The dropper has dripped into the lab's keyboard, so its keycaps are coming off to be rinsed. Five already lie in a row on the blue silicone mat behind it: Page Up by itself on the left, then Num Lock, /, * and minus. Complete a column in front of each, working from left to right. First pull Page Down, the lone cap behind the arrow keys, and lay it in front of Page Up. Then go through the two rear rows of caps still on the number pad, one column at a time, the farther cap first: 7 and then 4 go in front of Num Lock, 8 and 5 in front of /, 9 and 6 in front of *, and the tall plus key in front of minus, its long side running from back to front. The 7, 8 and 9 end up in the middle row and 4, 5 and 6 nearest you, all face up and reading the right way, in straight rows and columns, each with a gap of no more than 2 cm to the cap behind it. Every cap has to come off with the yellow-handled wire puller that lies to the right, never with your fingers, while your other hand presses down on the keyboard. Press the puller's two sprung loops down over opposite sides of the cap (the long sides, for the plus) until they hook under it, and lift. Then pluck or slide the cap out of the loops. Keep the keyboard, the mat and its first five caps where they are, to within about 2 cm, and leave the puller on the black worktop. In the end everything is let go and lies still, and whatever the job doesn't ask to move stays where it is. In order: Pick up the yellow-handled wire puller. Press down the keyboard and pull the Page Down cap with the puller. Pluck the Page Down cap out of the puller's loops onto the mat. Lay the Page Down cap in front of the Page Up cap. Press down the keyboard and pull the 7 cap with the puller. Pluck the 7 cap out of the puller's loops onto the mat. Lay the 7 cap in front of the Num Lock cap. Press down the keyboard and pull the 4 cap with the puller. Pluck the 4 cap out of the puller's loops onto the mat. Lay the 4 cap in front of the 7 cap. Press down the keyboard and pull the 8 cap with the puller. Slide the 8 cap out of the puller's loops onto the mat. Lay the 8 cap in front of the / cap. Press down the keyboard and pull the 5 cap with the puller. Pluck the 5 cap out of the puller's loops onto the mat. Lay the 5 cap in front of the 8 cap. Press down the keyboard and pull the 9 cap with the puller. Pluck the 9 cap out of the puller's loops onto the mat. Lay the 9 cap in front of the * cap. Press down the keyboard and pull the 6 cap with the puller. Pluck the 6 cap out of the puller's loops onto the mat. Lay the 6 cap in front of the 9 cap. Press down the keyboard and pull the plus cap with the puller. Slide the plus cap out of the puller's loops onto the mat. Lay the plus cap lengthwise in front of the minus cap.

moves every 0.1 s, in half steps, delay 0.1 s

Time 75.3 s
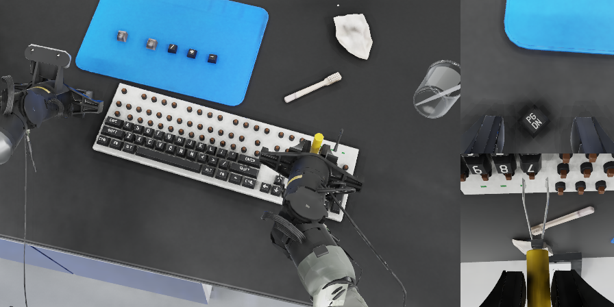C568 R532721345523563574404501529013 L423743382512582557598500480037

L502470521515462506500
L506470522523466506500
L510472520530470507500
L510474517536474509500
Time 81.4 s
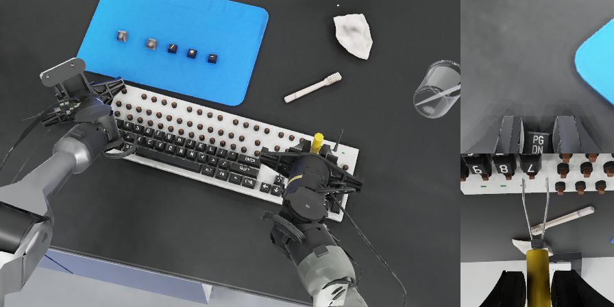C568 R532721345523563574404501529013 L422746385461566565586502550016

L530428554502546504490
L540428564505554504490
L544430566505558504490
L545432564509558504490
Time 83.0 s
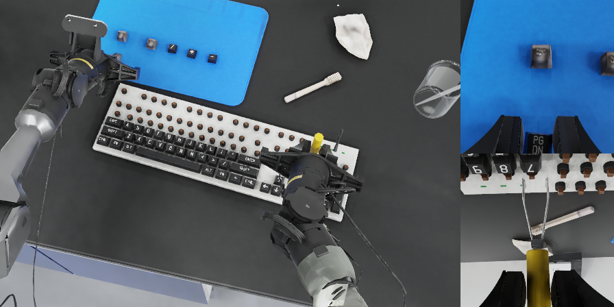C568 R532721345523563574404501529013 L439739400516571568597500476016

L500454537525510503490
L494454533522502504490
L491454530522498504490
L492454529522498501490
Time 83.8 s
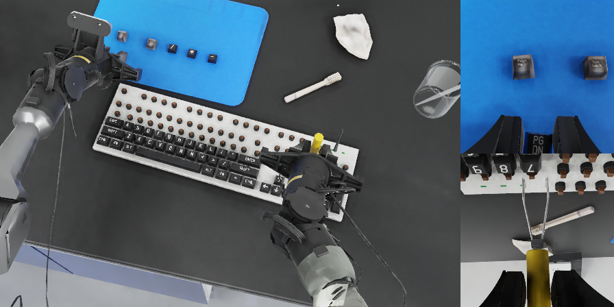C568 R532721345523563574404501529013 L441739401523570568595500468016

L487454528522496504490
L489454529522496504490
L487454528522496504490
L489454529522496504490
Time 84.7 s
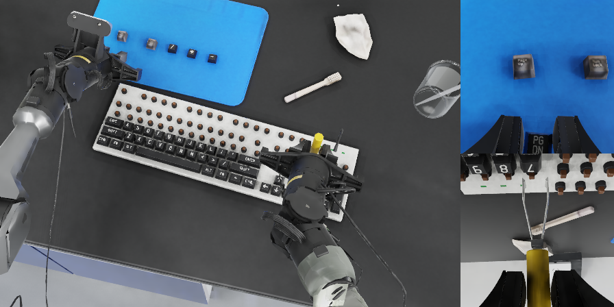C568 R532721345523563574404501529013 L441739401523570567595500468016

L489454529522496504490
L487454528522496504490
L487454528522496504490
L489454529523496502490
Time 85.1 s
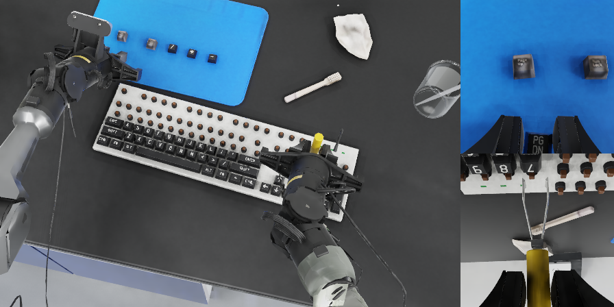C568 R532721345523563574404501529013 L441739401523570567595500468016

L489454529523496502490
L489454529522496504490
L487454528522496501490
L489454529522496501490
L491456543525494503490
L493458554528492503490
L496458566530492502490
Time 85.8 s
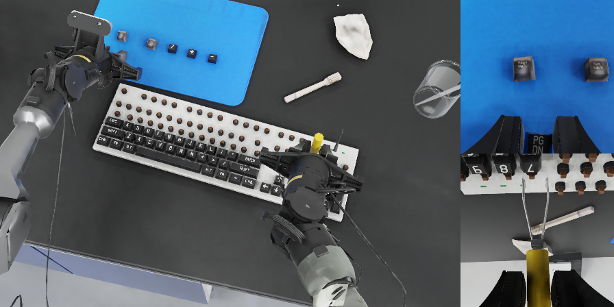C568 R532721345523563574404501529013 L441739402522570568595500469016

L503456571533492502490
L505456565532494501490
L505456555530494502490
L503460544529496501490
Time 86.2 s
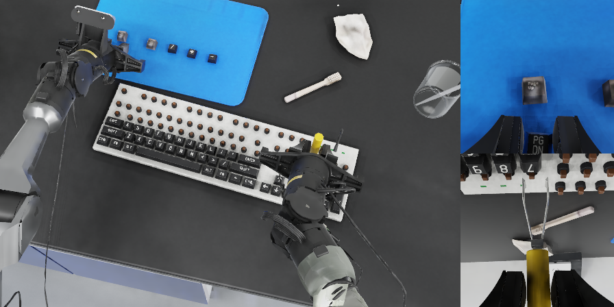C568 R532721345523563574404501529013 L441743408520568571596502472016

L501460536529498501490
L501460533529500501490
L502462531526500502490
L502468528524498500490
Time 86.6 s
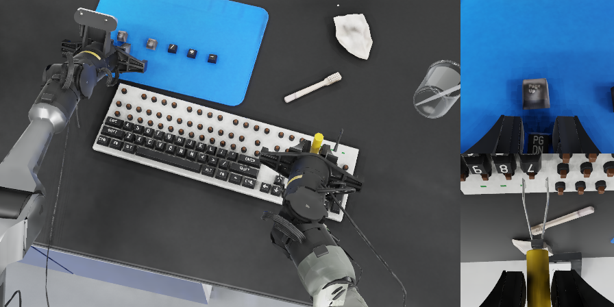C568 R532721345523563574404501529013 L441746409519567572596503473016

L500470527524498500490
L498470526523498502490
L498468523520500502490
L499468522520500502514
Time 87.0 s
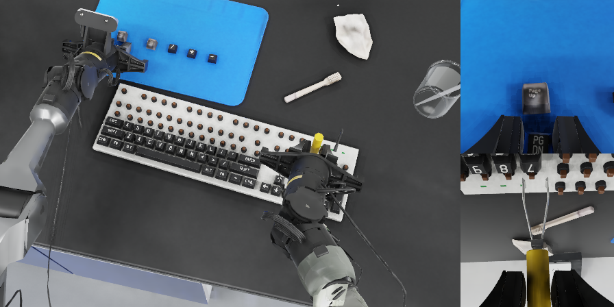C568 R532721345523563574404501529013 L441746410519565573596503473016

L499470522520500502508
L499470522520498502506
L500470520519498501500
L500470520518500503500
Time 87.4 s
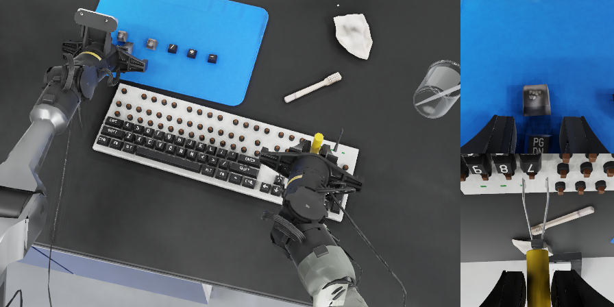C568 R532721345523563574404501529013 L441746411519565574596502473024

L500470520519500504500
L500470520519500504500
L500452520519500504500
L500434520519500504500
L500418517518500503500
L499402514519500501500
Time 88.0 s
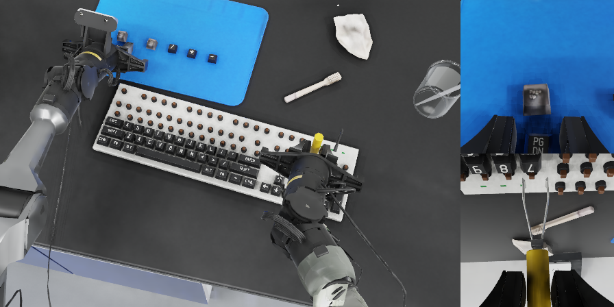C568 R532721345523563574404501529013 L441746410519566573596502473024

L495382506523500502500
L492366501526500502500
L513384485523510502500
L537414470519520504500
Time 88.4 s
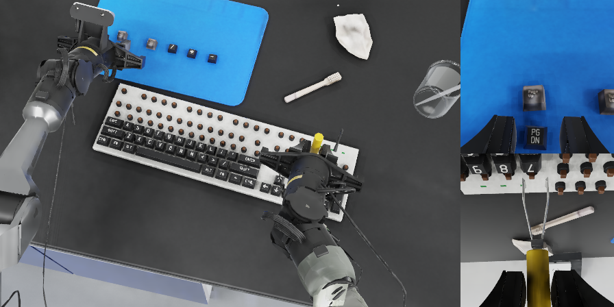C568 R532721345523563574404501529013 L441738407519567572596502472024

L533438482519518504500
L545450478516520505500
L550452472515522503500
L553450467513526502500
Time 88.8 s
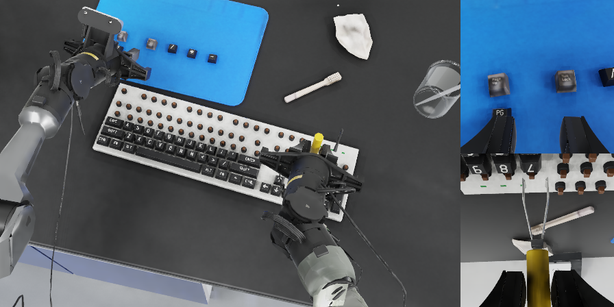C568 R532721345523563574404501529013 L448735400528568568592502460024

L559450463513528502500
L560454462512528501500
L558458461512526501500
L559462459510528500500
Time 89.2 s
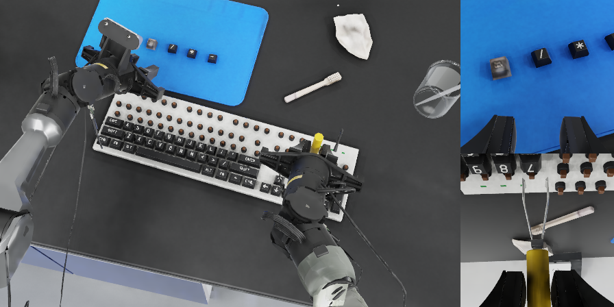C568 R532721345523563574404501529013 L458733390540570560583500444024

L560464457509528501500
L560466457509528501500
L560472455508528499486
L560478452507528497486
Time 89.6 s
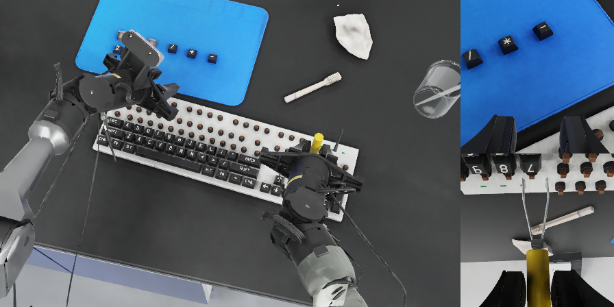C568 R532721345523563574404501529013 L469732381550571550571499430020

L558484451508528496494
L557488448508528496500
L559490446509528494500
L560492445509528494500
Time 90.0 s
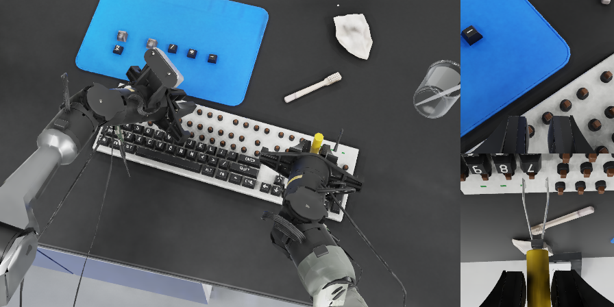C568 R532721345523563574404501529013 L479732371560570539557498418010

R501508498 L561494443507528493500
R504516495503500500490 L562494441506530492500
R504520495 L559494442505530494500
R502520497 L560494437503532492500
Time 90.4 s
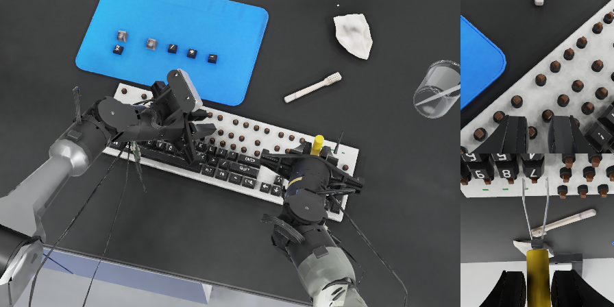C568 R532722345523563574404502529013 L488734361568567529541498409010

R501518498 L561496436503532492500
R502520497498502499490 L561498436503530492500
R505518496 L558508441503528492500
R508514496 L553520444500526493500
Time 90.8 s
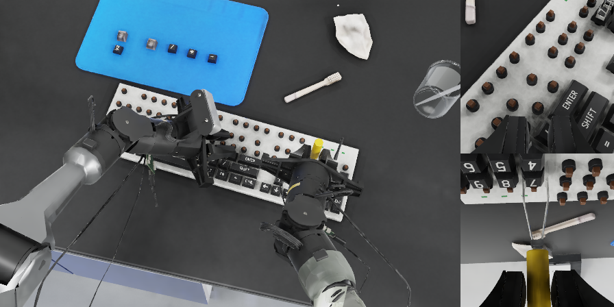C568 R532724345522562575404500528013 L498734351574565517524499403010

R516516495 L531538461498516496500
R521514495 L513554475494508498500
R526510494 L499562484492502504500
R531508495 L492564487491500506500
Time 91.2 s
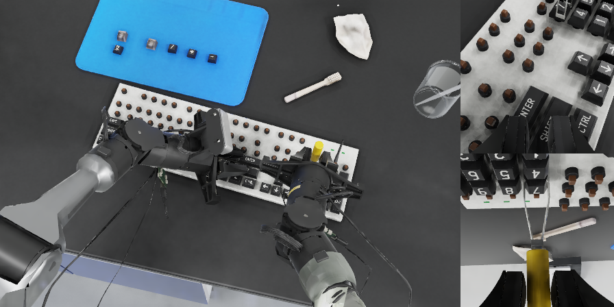C568 R533725344522562575404501527013 L502739345576564510513499401010

R525514496 L489560487491500509500
R517520497497504498490 L486574485490500510500
R511528498495506496490 L486572485490500510500
R508534499495506496490 L486570485490500510500
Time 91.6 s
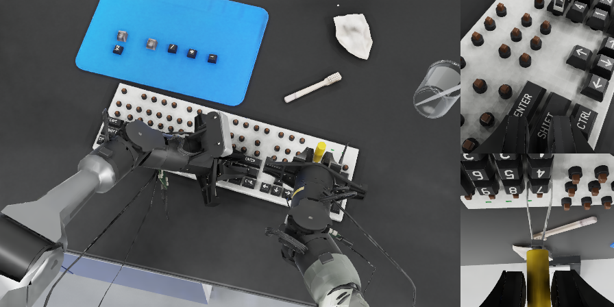C568 R534725344521562576404500527013 L502740344576564509513499401010

R507540497492506497490 L486570485489498512500
R508546496492506497490 L486570485489498512500
R507550493491506496490 L486570485489498512500
R506552492491506496490 L486570485489498512500
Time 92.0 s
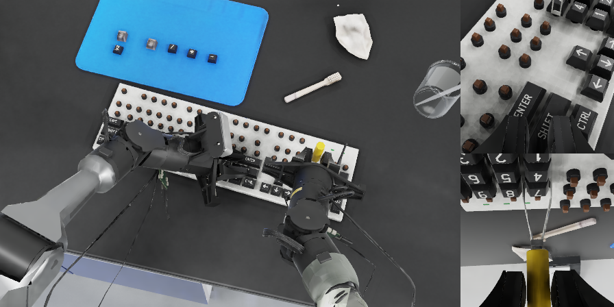C568 R533727344521562576404500527013 L502740344576564509513499401010

R507548490491506496490 L486570485489498512500
R511546491491506496490 L486570485489498512500
R510532493492506497490 L486570485489498512500
R511518495495504496490 L486570485489498512500
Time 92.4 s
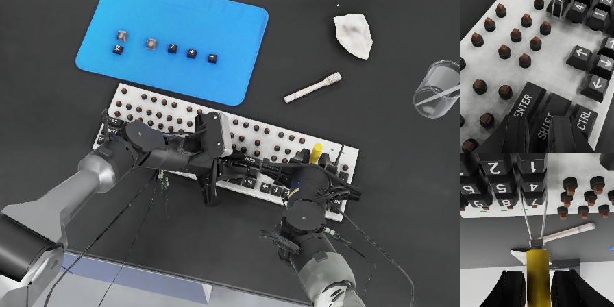C568 R533728344521561576404499527013 L502740344576564509513499401010

R510506500498504496490 L486570485489498512500
R509492501501504496490 L486570485489498512500
R508484503502504497490 L486568485489498512500
R508476506504504495490 L486570485489498512500
R507468507505504496490 L486570485489498512500
R507460507508504496490 L486570485490498510500
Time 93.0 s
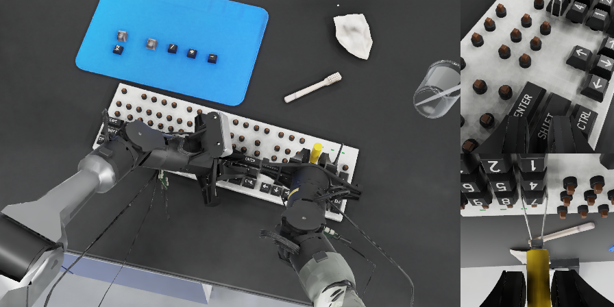C568 R532727344521561576404500527013 L502740344576564509513499401010

R507456507510506497490 L486568485490498510500
R506448509511506498490 L486570485489498512500
R506446512511504498490 L486570485489500512500
R509458509510504497490 L486570485489500512500
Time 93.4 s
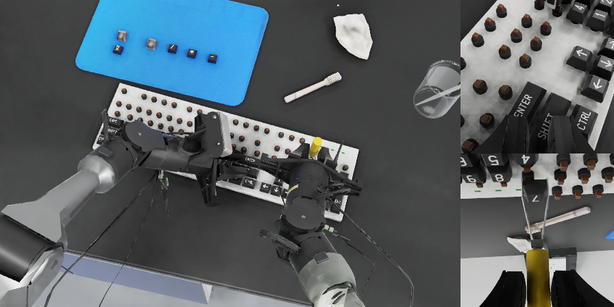C568 R532722346521558579404499526013 L502740344577564510513499401010

R509474501506500499490 L494540491493498507500
R505484496503498502490 L500512497496498502500
R501488491504494505490 L503486500498498499500
R501494488501492508490 L506460505500496497500
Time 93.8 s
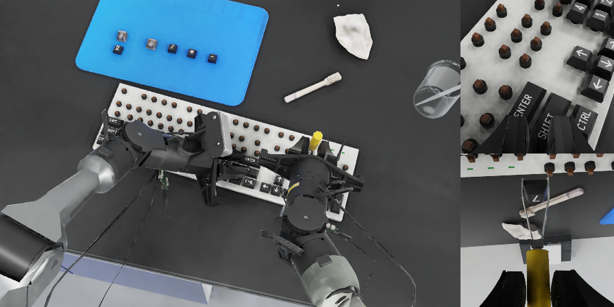C568 R531718346518556581403497524013 L502740344577564510513499401010

R504498491503494507490 L506456505
R503498492501494508490 L529450501504508488530
R501498491501494508490 L549450494507520480530
R500496490501492508490 L564460487508526479516
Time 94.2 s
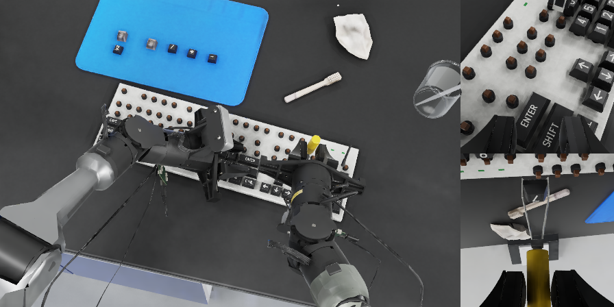C568 R529717344511556582402493518013 L503735345578562510513500401031

R503496490501494508490 L563474484506526477500
R503498492501496508490 L557484487504524481500
R506500495501498506490 L545484488503518482500
R507502497501500506490 L539482491503514485500
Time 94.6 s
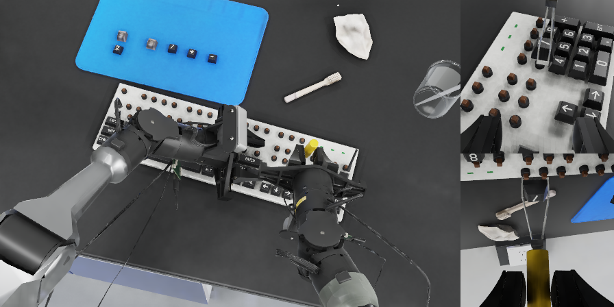C568 R528716342504555583401489512013 L512733344583555501499504400039

R508502499499500504490 L533480492502512487500
R508502499 L530480492502512487500
R508502499499502504490 L527480493499510487500
R508502499 L527480493499510487500
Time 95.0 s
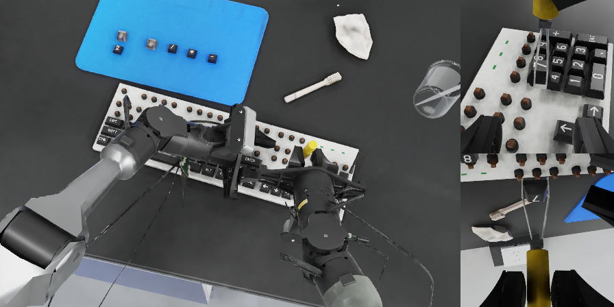C568 R527716341501555584401487510013 L516733344585552497492506401039

R508502499499502504490 L529478491499510487500
R510502500 L526478492499508487500
R512502501 L519480491498504489500
R513504502 L514480495497502490500
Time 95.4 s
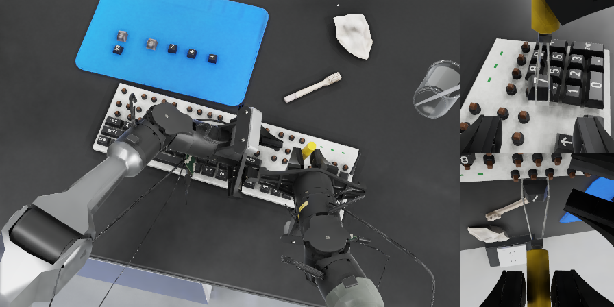C568 R527716341499555584401486508013 L518733343586550493488508401039

R513504502 L511480495496500492500
R512504501 L511480495496500492500
R513504502 L511480495496500492500
R512504501 L511480495497500493500
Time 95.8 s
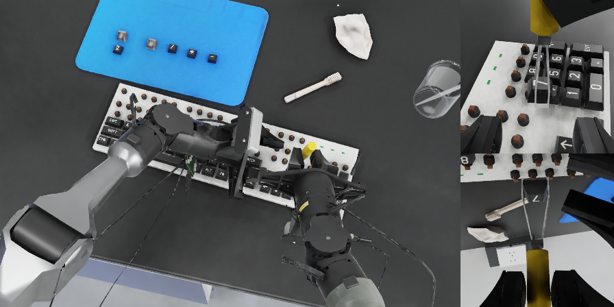C568 R527716341499555584401486508013 L519733343587550493487508401039

R512504501 L511480495497502493500
R513504502 L511480495497500493500
R512504504 L509480494496500492500
R512504504 L509482494496500492500
R512504504 L509482494497500493500
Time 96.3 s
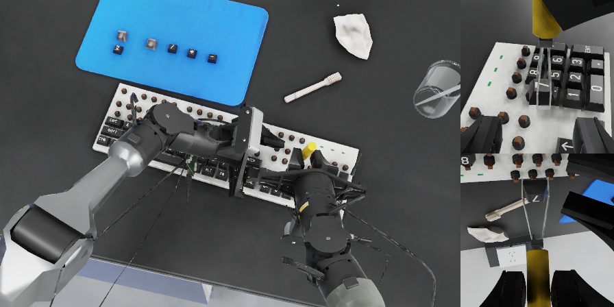C568 R527716341499555584401486508013 L519732343587549493487508401039

R512504504 L509482494497500493500
R512504504 L509482494496500492500
R512504504 L509482494496500492500
R512504504 L509482494495500494500
R510502503 L509482494495500494500
R509502501 L509482494496500492500
R506502502 L509482494497500493500
R506502502 L509482494497500493500
R506502502 L509482494496500492500
R506502502 L509482494496500492500
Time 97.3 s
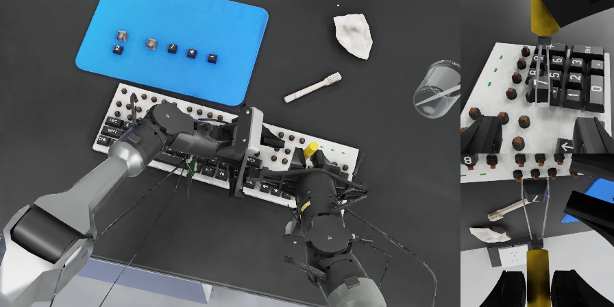C568 R528716341499555584401485508013 L519732343587549493487508401039

R506502502 L509482494495500494500
R506502502 L507484493495500494500
R506502502 L509482494496500492500
R506502502 L509482494497500493500
R506502502 L517482490494502491500
R506502502 L529482487492502487500
R506502502 L538482485492502487500
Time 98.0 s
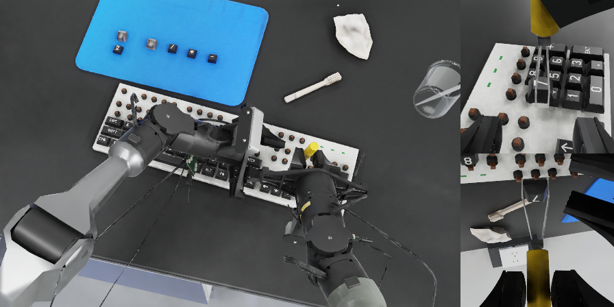C568 R528716341499555584402485509013 L520732343587549493487508401039

R504502501 L542480486494500488500
R504502501 L540478489495500489500
R503502502 L537478493497498490500
R503502502 L527478500496498492500
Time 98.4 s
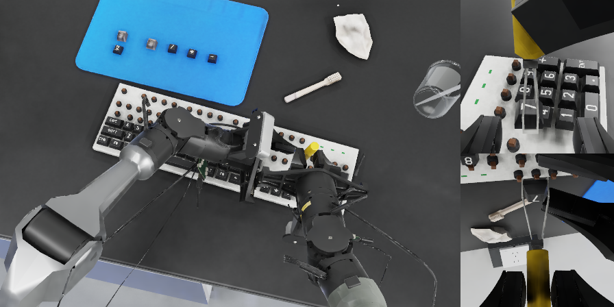C568 R528716341499555584402485509013 L525733341588547491486507401039

R503502502 L519478501496496492500
R503502502 L512478501496496492461
R503502502 L509478501496498492461
L509478501496498492476
